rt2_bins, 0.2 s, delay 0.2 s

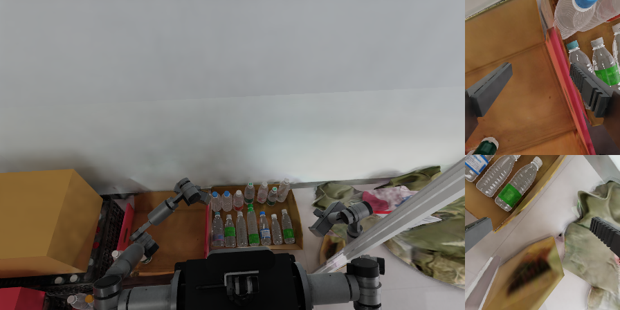R 317 -395 299, 31 1 -95, 64 -74 20, 92. L 479 166 238, 18 -8 -98, -40 -92 0, 55. Camera -85 27 1486, 56 -4 -83, -7 -100 0

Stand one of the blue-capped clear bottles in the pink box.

0 128 128 128 128 128 128 0 139 108 127 126 125 121 101
